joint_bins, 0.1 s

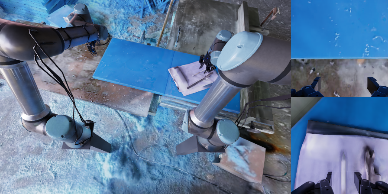R joints 71 -77 122 -135 -90 -140, 491 -425 51, 0 0 -100, -86 -52 0, 46. L joints 75 -64 97 -122 -90 -90, 628 374 84, 0 0 -100, -97 25 0, 88. Camera -162 5 908, 44 -1 -90, 2 -100 2

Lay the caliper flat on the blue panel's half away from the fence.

128 126 127 132 128 128 132 128 128 128 128 128 128 255
